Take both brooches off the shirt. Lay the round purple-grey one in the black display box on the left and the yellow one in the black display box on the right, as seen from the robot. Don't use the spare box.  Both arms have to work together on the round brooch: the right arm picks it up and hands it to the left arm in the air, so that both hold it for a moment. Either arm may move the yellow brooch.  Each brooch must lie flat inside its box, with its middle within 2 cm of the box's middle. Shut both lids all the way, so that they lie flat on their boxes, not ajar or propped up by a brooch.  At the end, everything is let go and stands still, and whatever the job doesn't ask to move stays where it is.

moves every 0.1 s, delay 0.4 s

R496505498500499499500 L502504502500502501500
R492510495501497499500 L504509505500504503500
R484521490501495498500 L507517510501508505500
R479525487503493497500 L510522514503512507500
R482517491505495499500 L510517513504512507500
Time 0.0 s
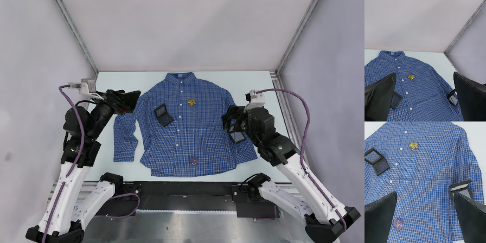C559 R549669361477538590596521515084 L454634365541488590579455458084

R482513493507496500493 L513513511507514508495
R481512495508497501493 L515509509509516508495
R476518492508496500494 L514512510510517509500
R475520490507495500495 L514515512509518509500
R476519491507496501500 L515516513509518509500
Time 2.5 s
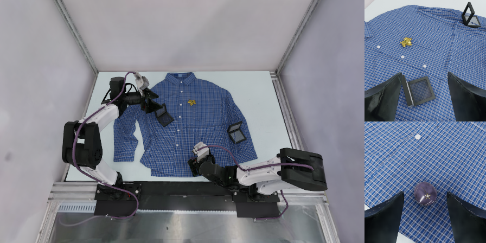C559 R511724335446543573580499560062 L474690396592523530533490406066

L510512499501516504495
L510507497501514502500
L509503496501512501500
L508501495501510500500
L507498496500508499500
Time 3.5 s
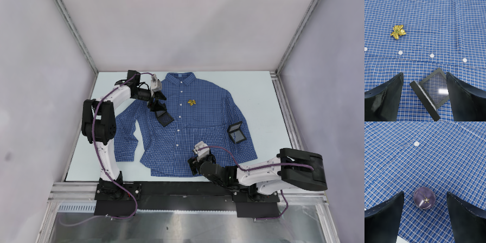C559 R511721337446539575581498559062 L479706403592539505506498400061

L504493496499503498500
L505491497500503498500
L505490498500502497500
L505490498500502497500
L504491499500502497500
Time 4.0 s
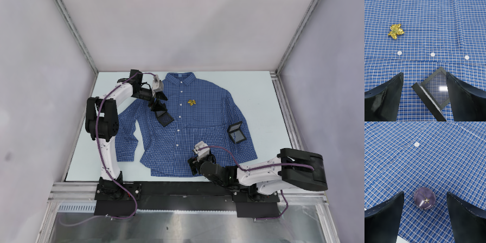C559 R511721337446539575581499559062 L480708404591540501502499400061

L503492499499502497500
L502494498
L502498497
L501501497
L500502499
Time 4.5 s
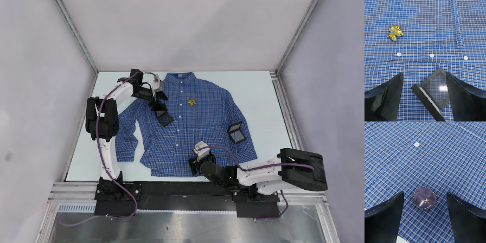C559 R511721337446539575581499559062 L480706404592540500500499400061

L500502499
hold
hold
hold
R500506498
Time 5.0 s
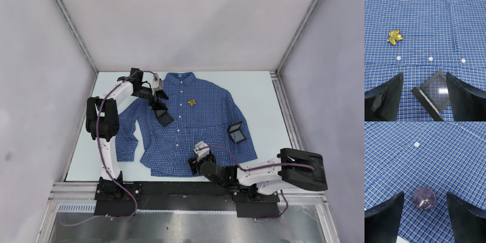C559 R511721337446539575581499559062 L481706403592538498499498400061

R500511497
R500510497
R498510498
R496506500
R496506500
R496507499
R496503499500501503500
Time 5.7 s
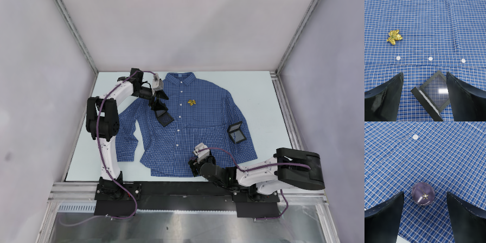C559 R512725336447541574580497559062 L481706403593538498499498400061

R495503500501501503500
R496503501501502504500
R497503502501502503500
R498500502500502503500
hold
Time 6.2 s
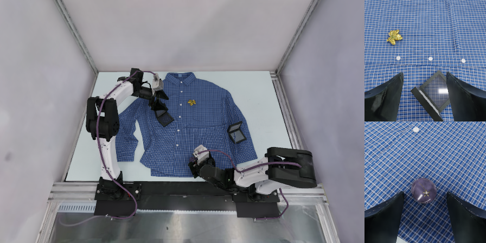C559 R512728335446541574580496560062 L481706403593538498499498400061

hold
hold
hold
R499501502500502501462
R499502502500501501462 L501500501
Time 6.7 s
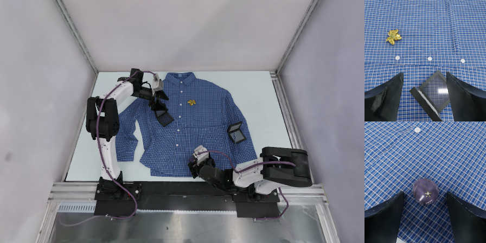C559 R511729335446540574580497560062 L481706403592538498499498400061

R499502502501501501473 L502500501
R500501502501501500488 L503500500
R500500502500501499488 L505500500
R501498502500501499488 L506500499
R500490503 L508499500
R498482503 L508499500
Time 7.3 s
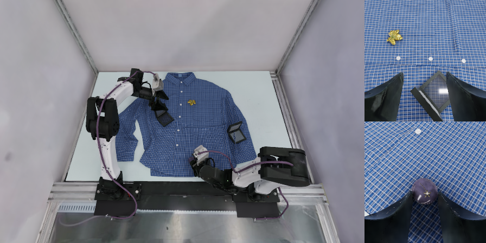C559 R510729335445539574580499559037 L481706403593538498499499400061

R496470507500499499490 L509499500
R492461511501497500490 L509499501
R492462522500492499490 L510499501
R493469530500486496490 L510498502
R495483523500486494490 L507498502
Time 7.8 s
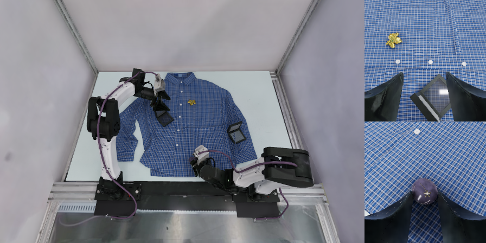C559 R511727335446539574580499559037 L483706403593537498498499400061

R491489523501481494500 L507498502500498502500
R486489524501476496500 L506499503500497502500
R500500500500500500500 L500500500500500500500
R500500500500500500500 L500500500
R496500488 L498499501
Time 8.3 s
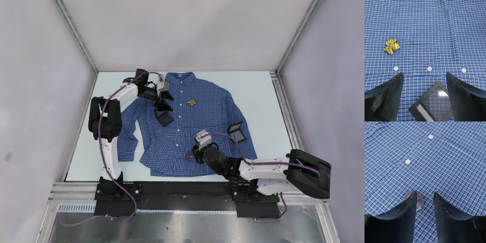C559 R511716346444539573580501561024 L487706402593536497497498400061

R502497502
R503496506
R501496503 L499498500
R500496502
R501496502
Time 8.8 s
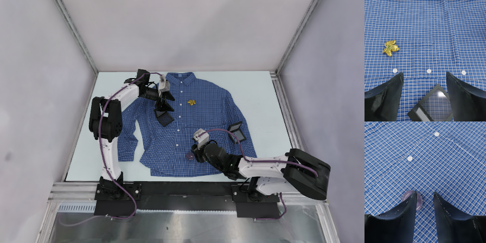C559 R511718347440542568575500566024 L489707402593536496497498400061

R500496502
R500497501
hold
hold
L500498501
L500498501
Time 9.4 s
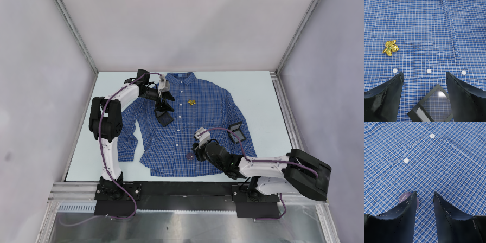C559 R512717348441541570576500565024 L489707402593536496497498400061

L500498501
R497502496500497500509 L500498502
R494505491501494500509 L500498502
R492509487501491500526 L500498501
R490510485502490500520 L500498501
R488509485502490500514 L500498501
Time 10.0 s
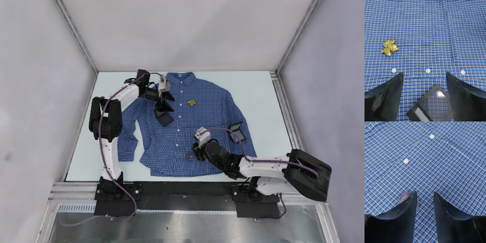C559 R511717348441541569576500565026 L489707402593536496497497400061

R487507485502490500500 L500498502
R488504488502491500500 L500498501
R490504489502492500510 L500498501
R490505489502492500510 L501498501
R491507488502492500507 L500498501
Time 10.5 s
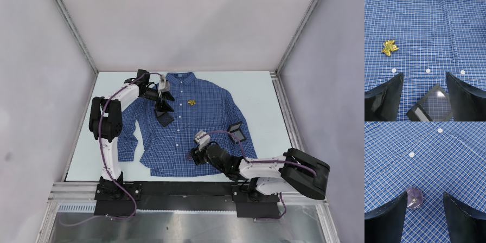C559 R511720345436541565572501570052 L489707402593536496497497400061

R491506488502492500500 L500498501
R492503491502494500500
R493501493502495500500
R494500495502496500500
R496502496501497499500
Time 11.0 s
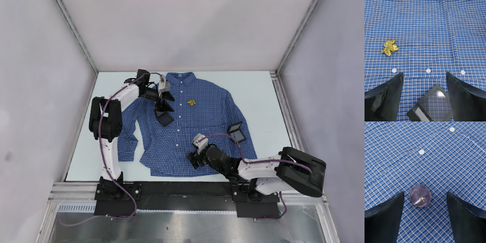C559 R508722342431540561566501575062 L489707402593536496497497400061

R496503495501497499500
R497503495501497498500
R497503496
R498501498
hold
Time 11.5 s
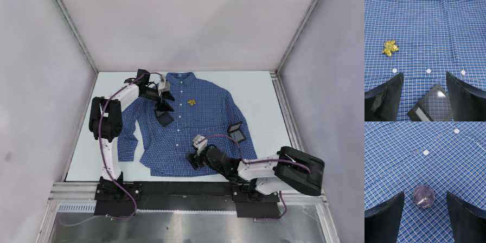C559 R508721342430539560565500576062 L489707402593536496497498400061

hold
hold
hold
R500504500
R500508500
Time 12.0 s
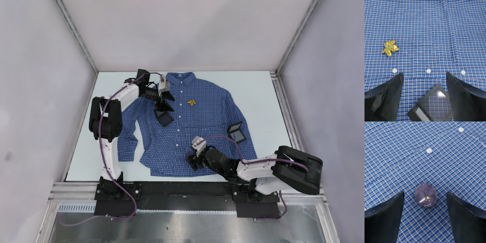C559 R507722340429540558563499578062 L489707402593536496497498400061

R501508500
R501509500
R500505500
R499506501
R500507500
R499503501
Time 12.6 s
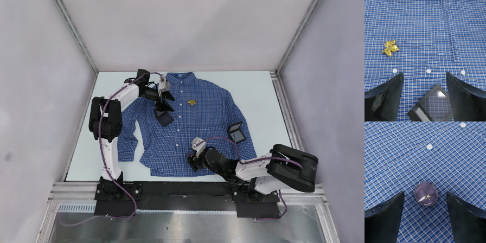C559 R507725340429541558563498578062 L489706402593536496497498400061

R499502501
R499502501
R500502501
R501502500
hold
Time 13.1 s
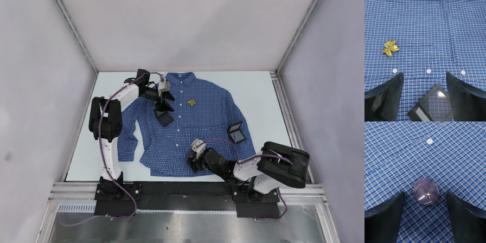C559 R507728340429541558563498578062 L489706402593536496497498400061

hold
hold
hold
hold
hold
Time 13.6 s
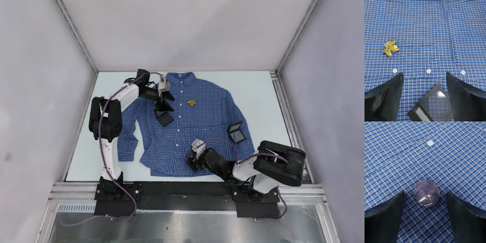C559 R507728340429539558563499578062 L489706402593536496497498400061

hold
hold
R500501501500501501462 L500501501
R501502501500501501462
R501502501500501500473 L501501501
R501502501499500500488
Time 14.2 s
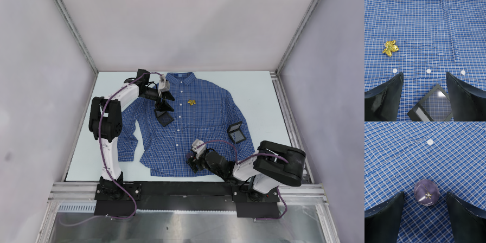C559 R507729340429540558563499578062 L489706402593536496497498400061

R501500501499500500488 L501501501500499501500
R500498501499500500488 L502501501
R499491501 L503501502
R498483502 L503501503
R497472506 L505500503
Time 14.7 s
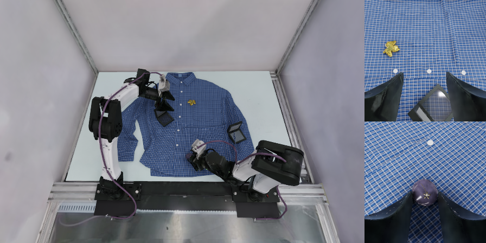C559 R507729340428539558563499578037 L489706402593536496497498400061

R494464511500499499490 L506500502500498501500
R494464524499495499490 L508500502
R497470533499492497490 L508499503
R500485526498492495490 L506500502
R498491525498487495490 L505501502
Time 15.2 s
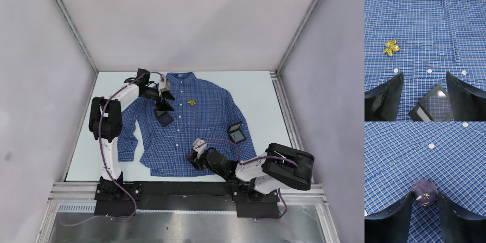C559 R507724340427538557562500579037 L489706402593537497497498400061

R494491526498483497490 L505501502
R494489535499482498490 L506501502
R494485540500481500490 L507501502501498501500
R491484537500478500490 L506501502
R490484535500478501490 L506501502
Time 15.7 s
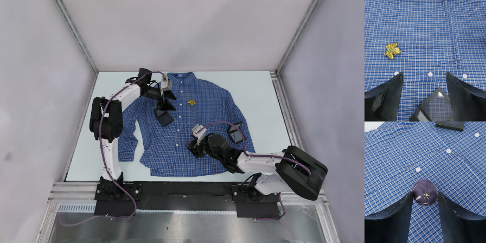C559 R506715351425538553558500582037 L491706403593537497498498400061

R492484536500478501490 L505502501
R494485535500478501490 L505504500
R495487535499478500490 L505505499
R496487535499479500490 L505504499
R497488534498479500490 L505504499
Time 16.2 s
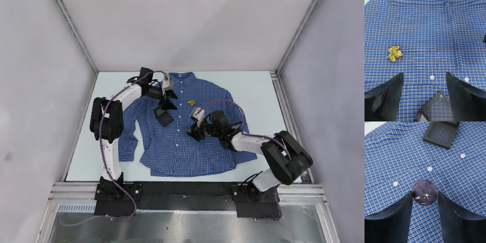C559 R506712369417540540544501590037 L493705403593538499499500400061

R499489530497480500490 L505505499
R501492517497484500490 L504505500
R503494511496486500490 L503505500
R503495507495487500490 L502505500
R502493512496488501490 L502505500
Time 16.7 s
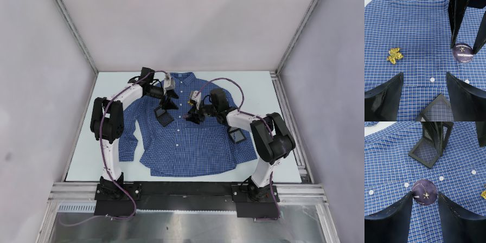C559 R503708388411538523524499597037 L494704403593538499499500400061

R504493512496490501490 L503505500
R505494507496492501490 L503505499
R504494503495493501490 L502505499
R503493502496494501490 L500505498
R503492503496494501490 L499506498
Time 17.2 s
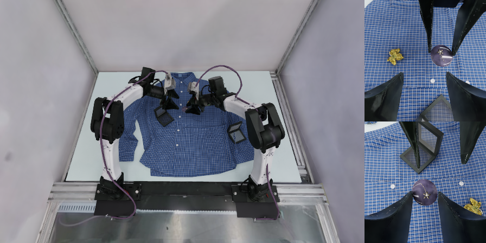C559 R503707397408539510511498599037 L495704404593538499499500400061

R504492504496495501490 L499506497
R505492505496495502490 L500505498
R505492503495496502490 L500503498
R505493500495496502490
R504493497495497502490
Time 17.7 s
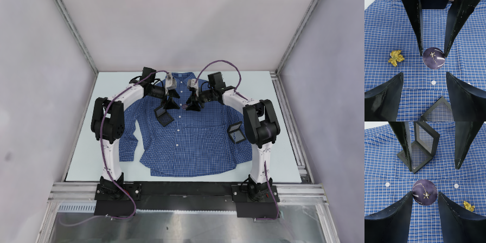C559 R502706400408540505504498600037 L496704404593538500500500400061

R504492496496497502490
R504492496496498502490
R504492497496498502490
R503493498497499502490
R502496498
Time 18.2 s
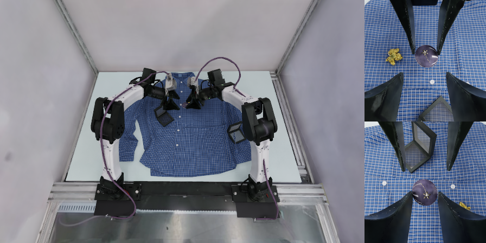C559 R503707402408540502502499600037 L496705403592538500500499400061

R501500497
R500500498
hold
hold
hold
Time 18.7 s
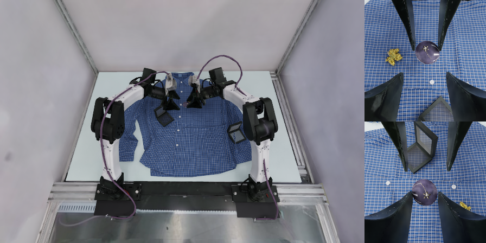C559 R504704402408538499500502600037 L496705403592538500500499400061

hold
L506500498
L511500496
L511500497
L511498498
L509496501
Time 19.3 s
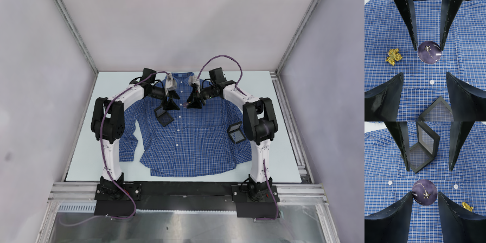C559 R504705401408538499500503600037 L496706403592538500500499400061

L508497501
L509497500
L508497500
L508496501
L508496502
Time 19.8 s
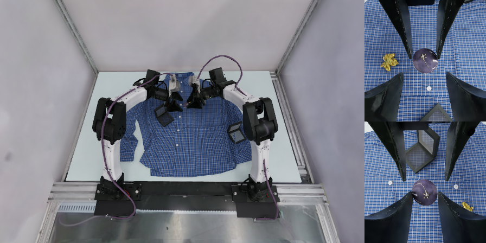C559 R504705401408538499500503600037 L500707401592539499499498400061

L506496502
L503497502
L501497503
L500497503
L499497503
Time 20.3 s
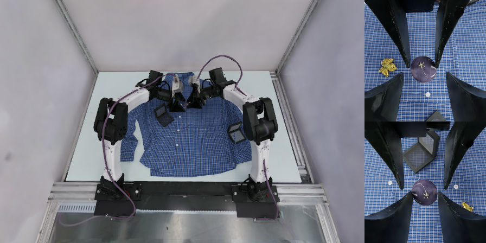C559 R504704401408538499500503600037 L503707401592539499499498400061

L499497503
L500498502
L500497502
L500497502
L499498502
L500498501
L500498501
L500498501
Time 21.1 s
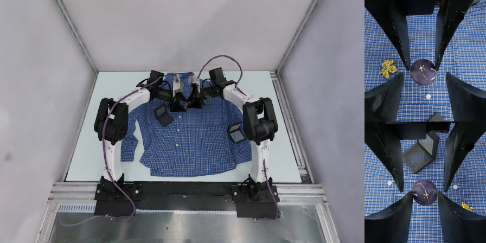C559 R504704401407538499500502600037 L504706401592539499500498400061

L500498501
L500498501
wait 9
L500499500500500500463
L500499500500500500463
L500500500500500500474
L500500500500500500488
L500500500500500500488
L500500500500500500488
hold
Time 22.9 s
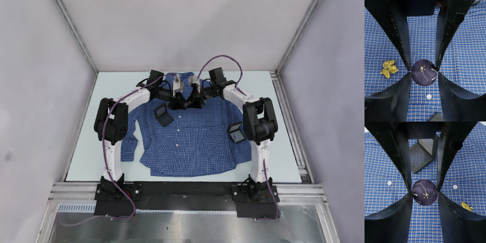C559 R504704401408538499500502600037 L504706401592538499500499400037

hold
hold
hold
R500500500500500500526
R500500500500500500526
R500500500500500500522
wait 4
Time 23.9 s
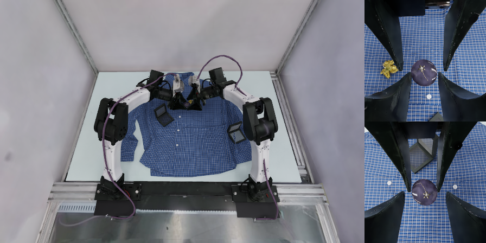C559 R504704402408538499500502600062 L504706401592538499500499400037

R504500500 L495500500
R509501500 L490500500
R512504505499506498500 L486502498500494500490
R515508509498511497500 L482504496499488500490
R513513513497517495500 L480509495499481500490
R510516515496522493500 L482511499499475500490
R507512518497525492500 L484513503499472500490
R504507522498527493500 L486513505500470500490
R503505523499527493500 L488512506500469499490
